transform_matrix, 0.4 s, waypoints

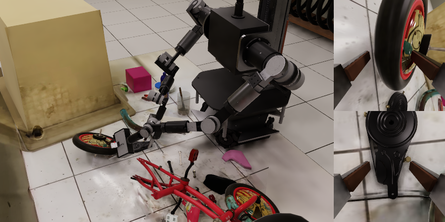R 512 -32 27, 40 0 -92, 0 -100 0, 69. L 755 58 107, 57 -50 -65, -6 -81 58, 73. Camera 952 1539 1373, -28 -78 -56, -94 34 0
right matrix: 0.915 0.004 0.403 0.512 0.003 -1.000 0.003 -0.032 0.403 -0.001 -0.915 0.027; gripper: 0.069
left matrix: 0.820 -0.056 0.570 0.755 0.294 -0.813 -0.503 0.058 0.492 0.580 -0.650 0.107; gripper: 0.073

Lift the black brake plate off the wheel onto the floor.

right matrix: 0.915 0.003 0.403 0.509 0.002 -1.000 0.004 -0.032 0.403 -0.003 -0.915 0.050
left matrix: 0.820 -0.054 0.570 0.744 0.296 -0.812 -0.503 0.069 0.490 0.581 -0.650 0.121; gripper: 0.074
